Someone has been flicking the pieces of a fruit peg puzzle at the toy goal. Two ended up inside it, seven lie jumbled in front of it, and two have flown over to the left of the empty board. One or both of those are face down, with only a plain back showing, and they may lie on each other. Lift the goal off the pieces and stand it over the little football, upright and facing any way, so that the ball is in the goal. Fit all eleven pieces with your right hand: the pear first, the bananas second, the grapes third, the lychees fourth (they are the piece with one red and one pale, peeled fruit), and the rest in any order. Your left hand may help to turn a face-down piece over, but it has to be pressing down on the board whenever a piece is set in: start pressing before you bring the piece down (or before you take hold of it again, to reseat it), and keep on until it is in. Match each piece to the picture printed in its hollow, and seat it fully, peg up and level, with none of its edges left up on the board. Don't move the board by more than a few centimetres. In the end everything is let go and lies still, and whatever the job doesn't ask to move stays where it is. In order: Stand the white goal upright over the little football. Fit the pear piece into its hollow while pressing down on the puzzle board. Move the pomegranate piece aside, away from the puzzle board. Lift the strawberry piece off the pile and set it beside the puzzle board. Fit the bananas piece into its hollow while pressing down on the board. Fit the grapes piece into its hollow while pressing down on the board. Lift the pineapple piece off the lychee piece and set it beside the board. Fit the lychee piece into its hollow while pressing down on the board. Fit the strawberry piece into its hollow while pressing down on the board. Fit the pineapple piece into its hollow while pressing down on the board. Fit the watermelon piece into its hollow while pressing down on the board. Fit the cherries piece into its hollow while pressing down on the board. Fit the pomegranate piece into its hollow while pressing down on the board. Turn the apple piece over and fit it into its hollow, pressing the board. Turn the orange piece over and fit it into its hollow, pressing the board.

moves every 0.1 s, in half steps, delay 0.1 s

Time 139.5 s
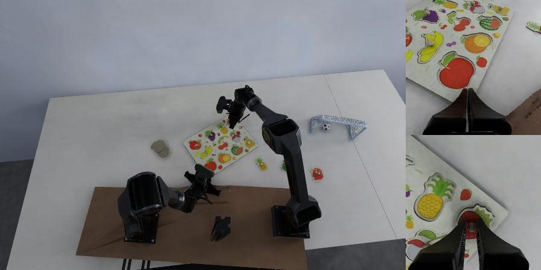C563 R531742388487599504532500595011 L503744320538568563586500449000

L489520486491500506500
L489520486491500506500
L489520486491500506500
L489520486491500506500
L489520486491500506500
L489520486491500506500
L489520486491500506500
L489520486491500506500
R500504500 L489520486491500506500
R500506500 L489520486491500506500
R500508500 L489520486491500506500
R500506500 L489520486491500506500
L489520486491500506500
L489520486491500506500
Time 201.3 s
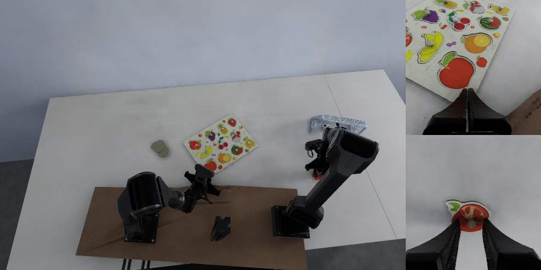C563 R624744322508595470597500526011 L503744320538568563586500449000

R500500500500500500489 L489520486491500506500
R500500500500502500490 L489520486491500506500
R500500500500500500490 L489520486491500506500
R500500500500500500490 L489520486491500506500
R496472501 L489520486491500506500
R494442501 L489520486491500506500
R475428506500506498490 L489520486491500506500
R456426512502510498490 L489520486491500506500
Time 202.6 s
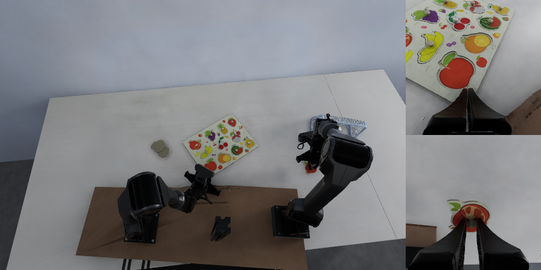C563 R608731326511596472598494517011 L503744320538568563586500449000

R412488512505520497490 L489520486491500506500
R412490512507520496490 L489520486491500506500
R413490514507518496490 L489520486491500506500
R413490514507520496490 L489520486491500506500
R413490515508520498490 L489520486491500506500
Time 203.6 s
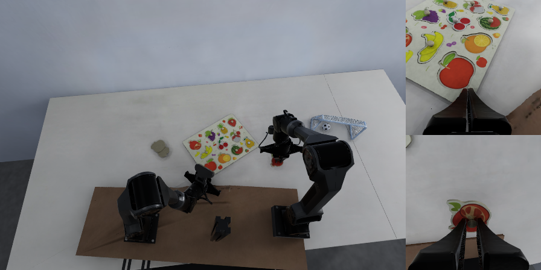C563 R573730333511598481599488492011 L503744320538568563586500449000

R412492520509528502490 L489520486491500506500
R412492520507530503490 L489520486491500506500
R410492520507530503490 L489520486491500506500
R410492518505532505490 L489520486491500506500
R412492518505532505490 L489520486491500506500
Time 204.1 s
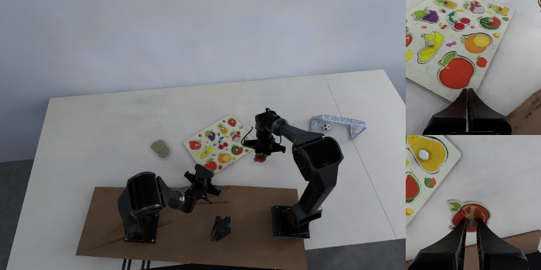C563 R555729337507599486596489473011 L503744320538568563586500449000

R412492518505534505490 L489520486491500506500
R412492518505534505490 L489520486491500506500
R412492518504536507490 L489520486491500506500
R412492518504536507490 L489520486491500506500
R412492518502538508490 L489520486491500506500
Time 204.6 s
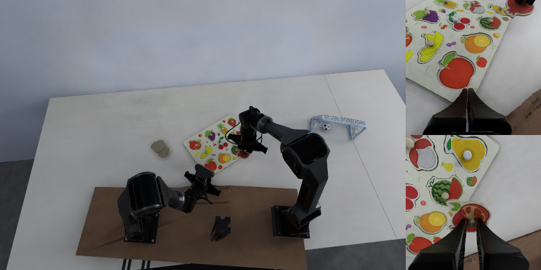C563 R538730341501599490587494452011 L503744320538568563586500449000

R411492516502538508490 L489520486491500506500
R411490516500540510490 L489520486491500506500
R411490516500540510490 L489520486491500506500
R409490516498540511490 L489520486491500506500
R411490516498540511490 L489520486491500506500
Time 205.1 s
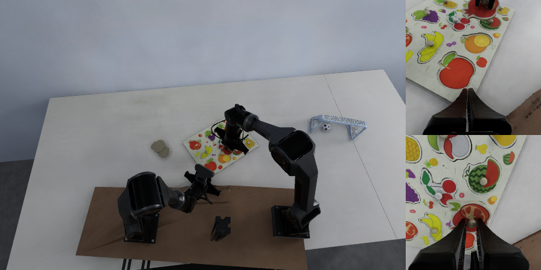C563 R520730345494600493572499430011 L503744320538568563586500449000

R411490516498540511490 L489520486491500506500
R411490516497540513490 L489520486491500506500
R411490516495540513490 L489520486491500506500
R411490516495542513490 L489520486491500506500
R411492516493542514490 L489520486491500506500
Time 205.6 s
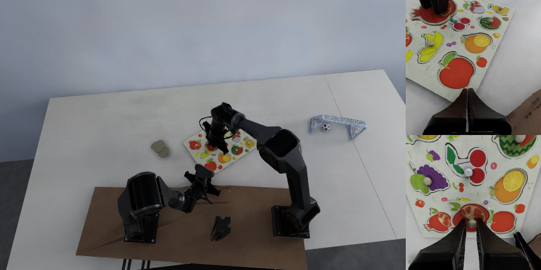C563 R502730349485599495549504413011 L503744320538568563586500449000

R411494516493542514490 L489520486491500506500
R439494512494528512490 L489520486491500506500
R447500512494524510490 L489520486491500506500
R450504513494522512490 L489520486491500506500
R450506515492524512490 L489520486491500506500
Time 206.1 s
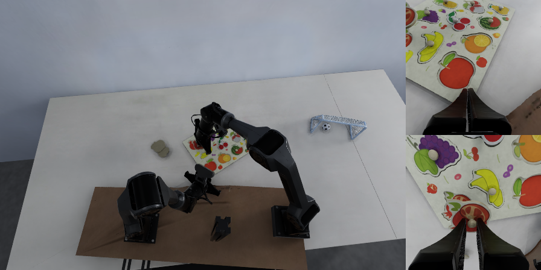C563 R490732352478598496529503404011 L503744320538568563586500449000

R462500513496518509490 L489520486491500506500
R476504510498510509490 L489520486491500506500
R486508511500504508490 L489520486491500506500
R489510513500502508490 L489520486491500506500
R492510510499502506490 L489520486491500506500
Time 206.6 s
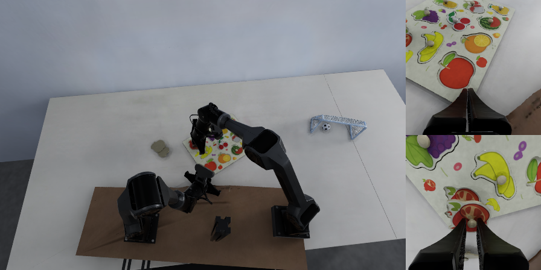C563 R486736353475597495521500402011 L503744320538568563586500449000

R496510511 L489520486491500506500
R499508513499502504490 L489520486491500506500
R499508513 L489520486491500506500
R499508513499502506490 L489520486491500506500
R497500513501502506490 L489520486491500506500
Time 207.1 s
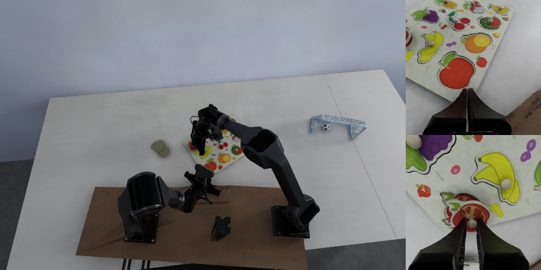C563 R486740353474596493521499402011 L503744320538568563586500449000

R496494511 L489520486491500506500
R498494509 L489520486491500506500
R499494506 L489520486491500506500
R499492506 L489520486491500506500
R499492506 L489520486491500506500
R499494506 L489520486491500506500
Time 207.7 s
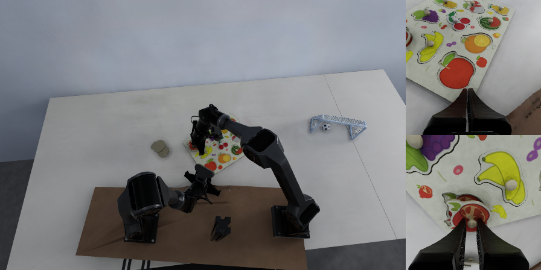C563 R485740354473596494520500402011 L503744320538568563586500449000

R499494504 L489520486491500506500
R498494502 L489520486491500506500
R498494502 L489520486491500506500
R498496502 L489520486491500506500
R498496502 L489520486491500506500
R498496502 L489520486491500506500
R498496502 L489520486491500506500
R498496500 L489520486491500506500
R498496502 L489520486491500506500
L489520486491500506500
L489520486491500506500
L489520486491500506500
L489520486491500506500
L489520486491500506500
R500500502500500502490 L489520486491500506500
R499502506501500506490 L489520486491500506500
R502508508 L489520486491500506500
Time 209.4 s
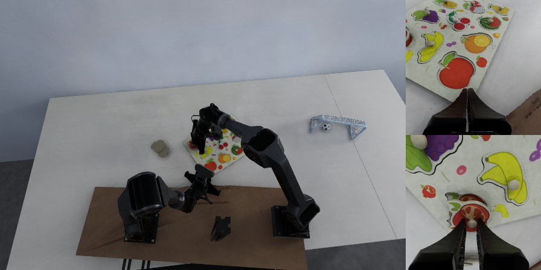C563 R485739356470595495520501402011 L503744320538568563586500449000

R505514505 L489520486491500506500
R506516499 L489520486491500506500
R505518495 L489520486491500506500
R505516493 L489520486491500506500
R506516492 L489520486491500506500
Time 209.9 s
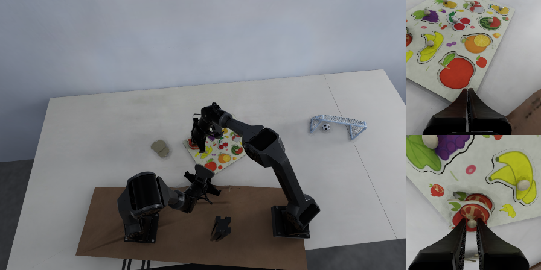C563 R485739357468595496520503402011 L503744320538568563586500449000

R506516492 L489520486491500506500
R506516492 L489520486491500506500
R505514493 L489520486491500506500
R503512495 L489520486491500506500
R503510497 L489520486491500506500
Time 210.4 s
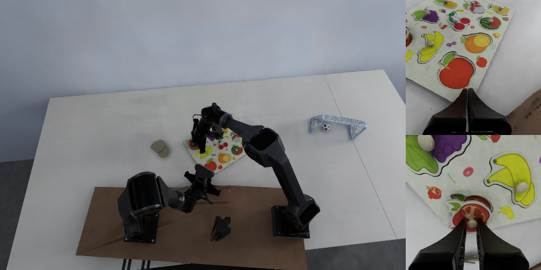C563 R485741356469595495520502402011 L503744320538568563586500449000

R502506498 L489520486491500506500
L489520486491500506500
L489520486491500506500
L489520486491500506500
L489520486491500506500
L489520486491500506500
L489520486491500506500
R500502498 L489520486491500506500
R500504500 L489520486491500506500
R500506500 L489520486491500506500
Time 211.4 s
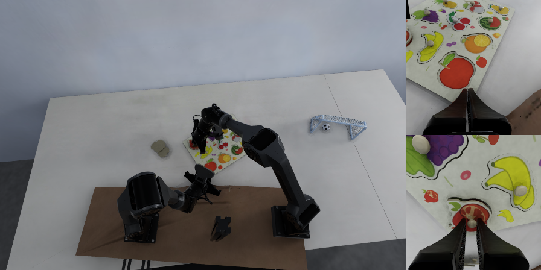C563 R486742356469595495520501402011 L503744320538568563586500449000

R500508498 L489520486491500506500
R500508498 L489520486491500506500
R500506498 L489520486491500506500
L489520486491500506500
L489520486491500506500
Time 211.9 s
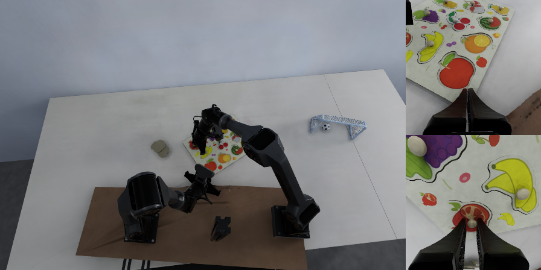C563 R486743356469595495520501402011 L503744320538568563586500449000

L489520486491500506500
L489520486491500506500
L489520486491500506500
L489520486491500506500
L489520486491500506500
L489520486491500506500
L489520486491500506500
L489520486491500506500
L489520486491500506500
L489520486491500506500
R500500500500502500516 L489520486491500506500
R500500500500502500516 L489520486491500506500
R500500500500502500512 L489520486491500506500
L489520486491500506500
L489520486491500506500
L489520486491500506500
R502478500 L492492490495500505500
R502458500 L494462493497500507500
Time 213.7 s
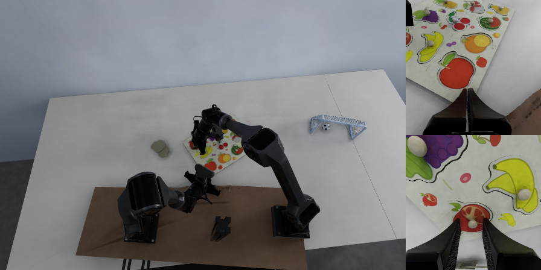C563 R486743356469595496519502402025 L503744319537568563586500449000

R504442501498500502500 L490444500493496497500
R506428501499498506500 L489426513493488485500
R511420504498498511500 L488424529489480470500
R518420506499500513500 L482432539488474464500
R523426503495500515500 L477446542485468462500
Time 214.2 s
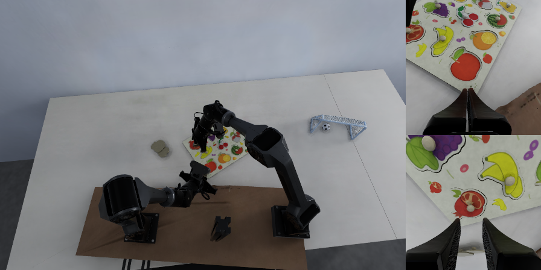C563 R487732356466594494519500402025 L497739319535576555590490457000

R527430500496500517500 L474454541484468465500
R526432498496500519500 L474458541484468465500
R526430498496500519500 L474462541484466467500
R526430498497500521500 L473462543485464469500
R528430498497500523500 L471462545486464472500
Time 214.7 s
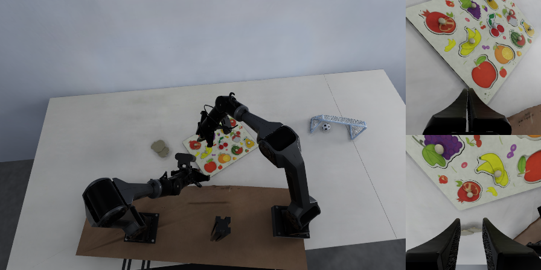C563 R492721356455589491517499401025 L489737323536580548593467484000

R530432497499500525500 L470462548486462474500
R530432497499502525500 L471458554486462476500
R530432497502502526500 L470456556487462478500
R530430497502504526500 L468456558488460482500
R530430497504504528500 L464456559487458489500
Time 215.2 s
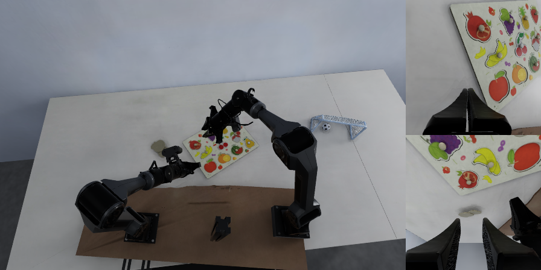C563 R499709355439579492513501401025 L479737328533586539588457522000

R530432497506504527500 L458458561488458494500
R530432497508504527500 L453460564488458501500
R528432498508506527500 L452464562488458503500
R528430498510506526500 L454466562492458508500
R530430497512508526500 L454468562492460512500
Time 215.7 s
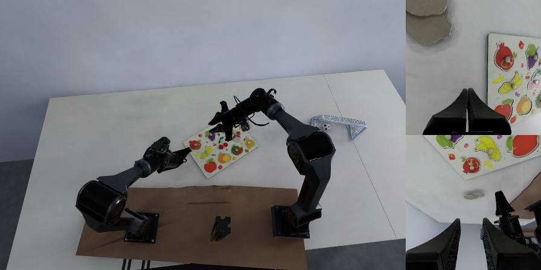C563 R505699355428569498508506400025 L469735335519593530580468551000

R530430497514508528500 L454468562498460517500
R530430497514508528500 L456468561501462520500
R531430499516508527500 L458470559505462523500
R530430497518510525500 L460470558508462527500
R528432498520510524500 L465474555512466526500
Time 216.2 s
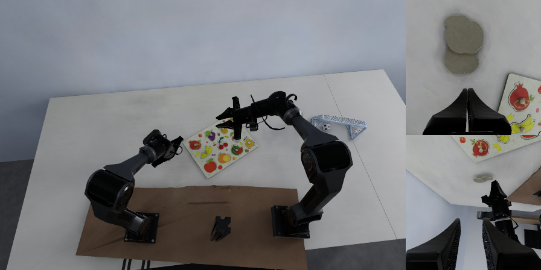C563 R512688355418556510498515401025 L457735342492597524566488574000

R524438497517508521500 L475476551514474524500
R520446498517506519500 L483478545515480519500
R516454496514504515500 L497484540517488511500
R512460497513504511500 L506488536517494504500
R510466498510504510500 L512492534516498500500
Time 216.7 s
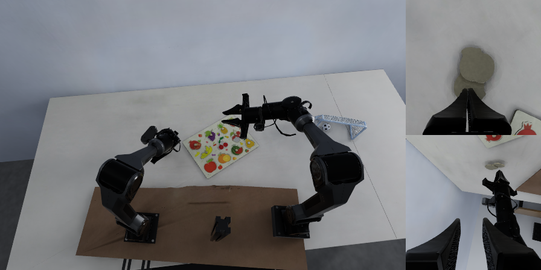C563 R516680355413546520490523403025 L450736346471593521555498584000

R510468498510502508500 L513494532514500499500
R510468498510502508500 L515494531514500499500
R510468498510502508500 L517494531514500497500
R507470496510502508500 L519492531516502496500
R503474497508500506500 L521486530515504495500
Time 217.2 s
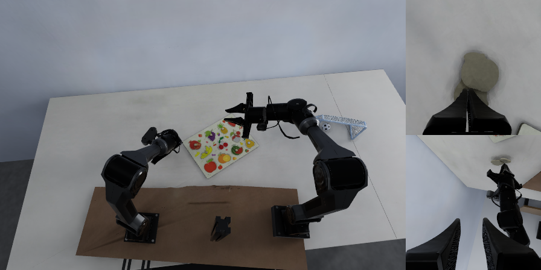C563 R518677355412542525486527405025 L448739347466592521551500586000

R501478496505500505500 L523482530515506493500
R501482496505498505500 L525482527512506491500
R501484496 L527482527512506491500
R500484498 L527482527512506491500
R500484498 L527482527512506491500
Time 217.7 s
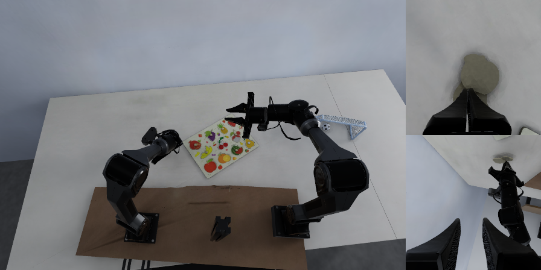C563 R518676355412540525485528405025 L448739347465591522551499586000

R500486498 L524482525512506491500
R500488498 L517484519509504494500
R500492500 L509488512505502497500
R500494502 L503492505
L502496502
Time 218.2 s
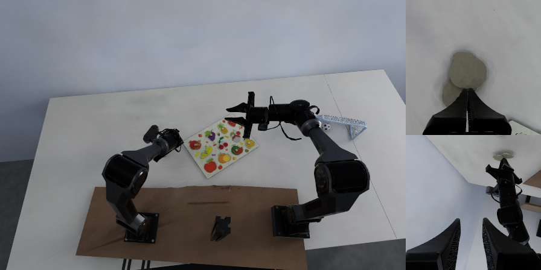C563 R518675355411539525485528405025 L451737350469591526553494585000

hold
hold
hold
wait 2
L491504504500500500540
L481506508500500500540
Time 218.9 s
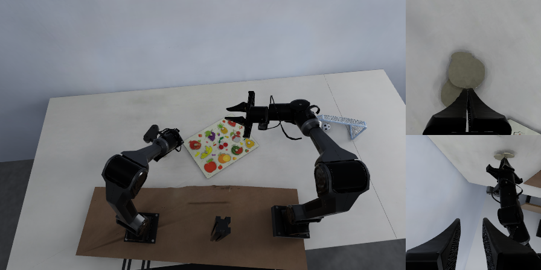C563 R518674355411538525485529405025 L451737350469591527553493584011

L474510514502500500540
L469512515500500500540
L468516513500500500531
L467518509498500500514
L473526506
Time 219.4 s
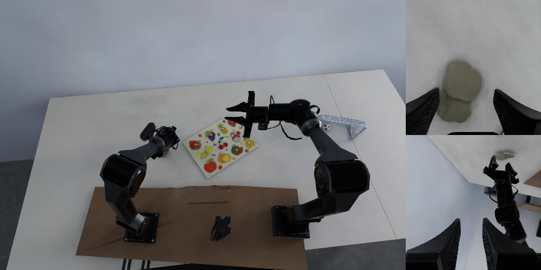C563 R518674355411538525485529405025 L447737354470591529553490584075

L480532501
L485532499
L487532499
L485530499
L485530497
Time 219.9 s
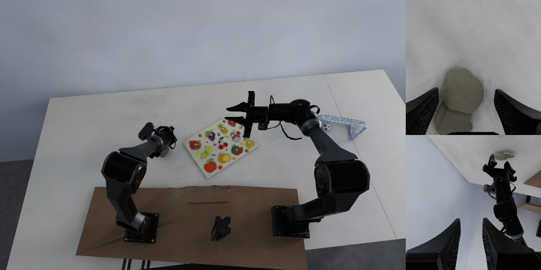C563 R518674355411538525485529405025 L445741356470591529554491584075

L487528497
L488522494
L490518494
L490516492
L490514492
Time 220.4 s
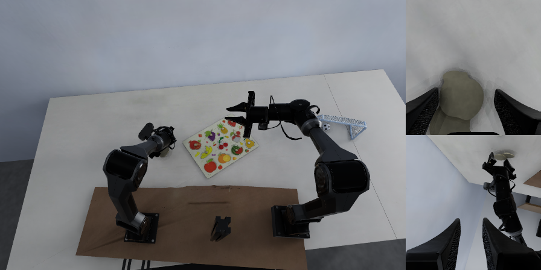C563 R518674355411538525485529405025 L444743357471591530554490584075

L492514492
L492514492
L494512491
L495506495
L498502498
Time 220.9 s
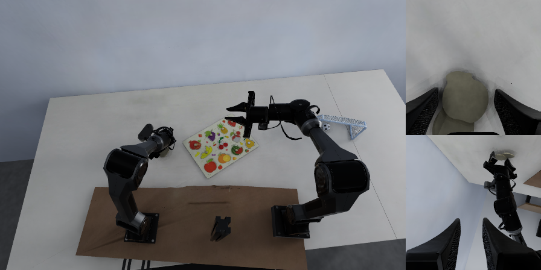C563 R518674355411538525485529405025 L443744355470591528553492584075

hold
hold
hold
L500500500500500500460
L500500500500500500460
L500500500500500500460
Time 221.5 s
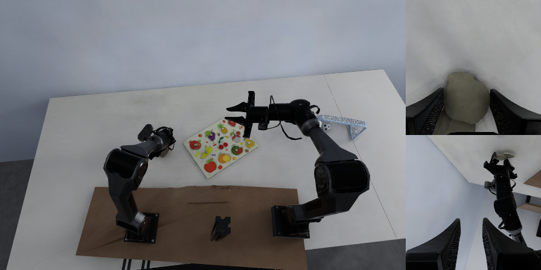C563 R518674355411538525485529405025 L443744355470591528553492584057

L500500500500500500460
L500500500500500500460
L500500500500500500460
R496502501 L502472500
R494502501 L504442499
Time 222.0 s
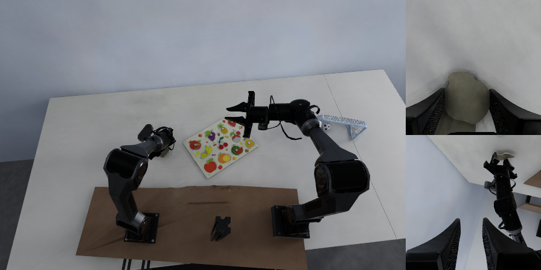C563 R518674355411538525485529405025 L443744355470591528553492584057

R490502502 L515420501500500492490
R488504503 L525410501500498484490
R487504505 L538414497498500474490
R487506507 L544418496496502466490
R488506509 L552422496497504460490
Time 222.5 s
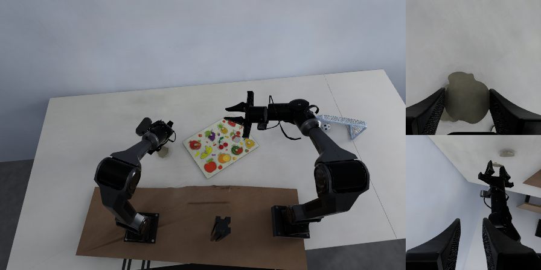C563 R517674355411538525486529405025 L448729356481594528552485584057

R488508509 L559424497499506457490
R488508509 L565426498502510454490
R488508509 L569426499504514452490
R488508509 L570426501505516450490
R488508509 L572426502507518449490
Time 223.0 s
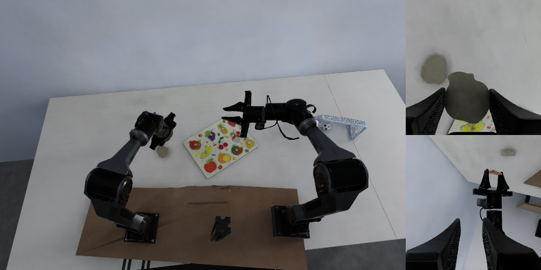C563 R515674355411538525486530405025 L460716357512595528550470581057

R486508509 L572426502509518451490
R486508509 L572426500512520452490
R486510509 L572424500514520452490
R488510509 L572422502516520451490
R488508509 L572420502518520451490
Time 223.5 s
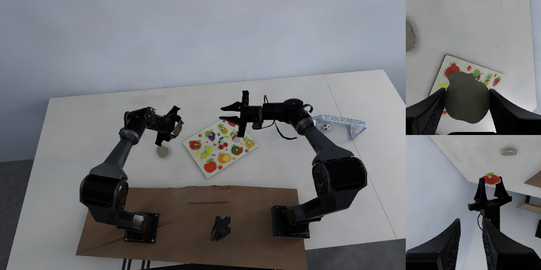C563 R513675355411538525486530405025 L473704357544584530545450574057

R488508509 L572418502520520452490
R488508509 L572416502524520452490
R488508509 L570418501524520453490
R488508509 L565422498523518456490
R489508507 L557430497522514460490
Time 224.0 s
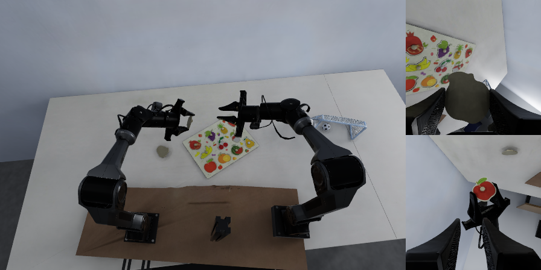C563 R511675356411538525487530406025 L485691359571562534534428560057

R489508507 L548440495519512465490
R494508508 L534458494513508477490
R494508508 L530462495510508481490
R494508508 L527466494508508482490
R494508508 L527466494510508481490
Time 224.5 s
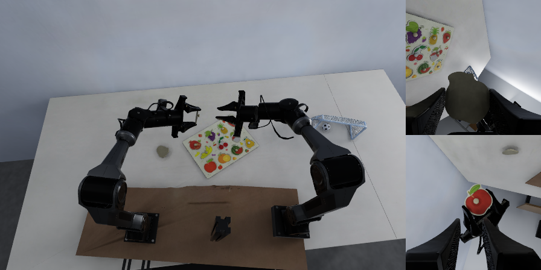C563 R510675356411538525487530406025 L491684360580548536524419553057

R494508508 L525470494509508484490
R493508506 L525474494507508486490
R495506505 L525476492507506486490
R495506505 L527474492507508486490
R495508505 L525474492507508486490
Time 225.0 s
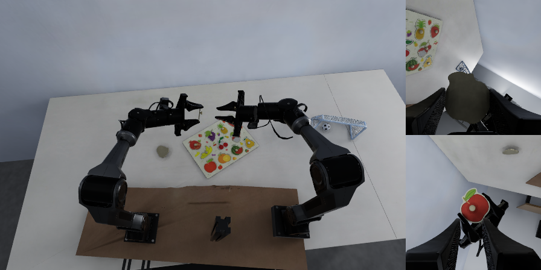C563 R509675356411538525486530406025 L494681361584540537519415549057

R495506505 L521478491506506488490
R497504505 L516482490502506491490
L514486491501506494490
L514486491501506494490
L512486491501504494490
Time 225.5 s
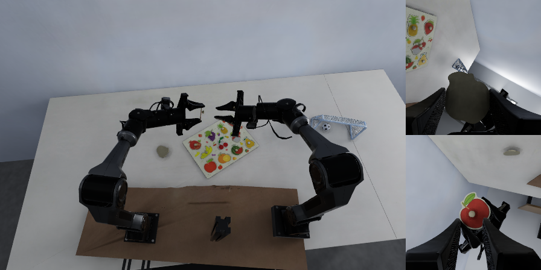C563 R509676357411539526486530406025 L495680361585538537517414548057

L512486491503504495490
L511488493503504495490
L507492494
L503494497
hold
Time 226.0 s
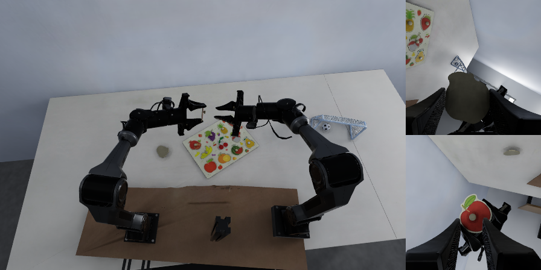C563 R509676357411539526485529406025 L496679360587535536516413547057

hold
hold
R482502504500498500500
R469504507498494502500
R463506508498492502500
R469506507498494502500
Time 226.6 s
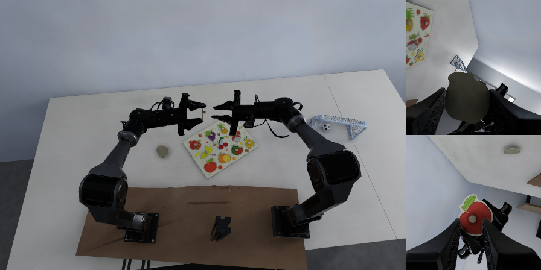C563 R505677358410538523488529405025 L496679360587535536516413546057

R477502505500496502500
R480502504
R482502504
R482502502
R484502502
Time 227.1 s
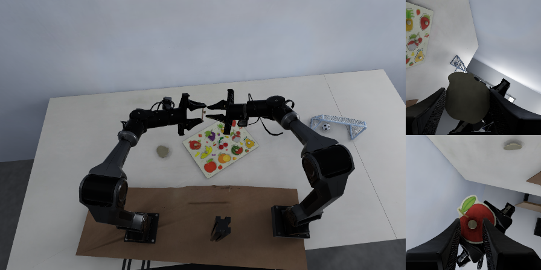C563 R500678359410537521489528405025 L496679360587535536516413546057

R484502504
R488502503
R492500502
R498500500
hold
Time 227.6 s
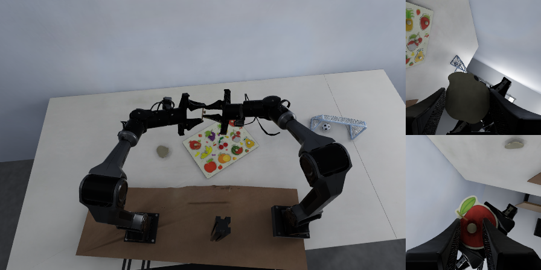C563 R498678359410537522489529405025 L496679360587535536516413546057

hold
hold
R500500500500500500475
R500500500500500500475
R500500500500500500490
R500500500500500500491
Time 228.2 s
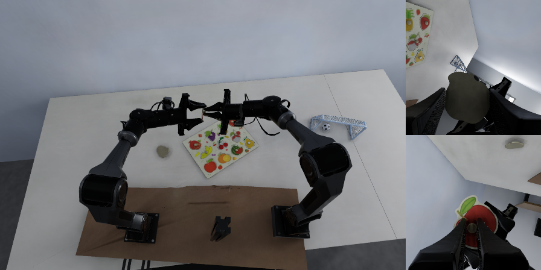C563 R498678359410537522489529405011 L496679360587535536516413546057

R500500500500500500491
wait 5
L500500500500500500516
L500500500500500500516
L500500500500500500513
hold
hold
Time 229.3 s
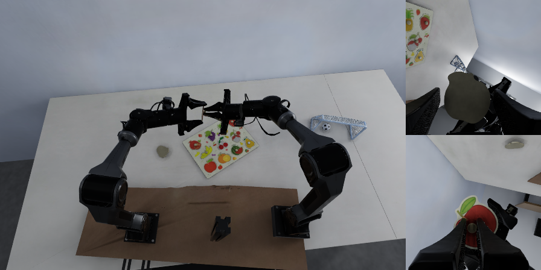C563 R498678360410537522489529405011 L496679360587535536516413546071

hold
R528504496500498498491 L480500501
R556508492499498496491 L458498503
R552524478500488484491 L450512505498502509500
R537538463501478469491 L450528505494504520500
R517544455501472461491 L460544503492508528500
R508544455501470459491 L468556503489508533500
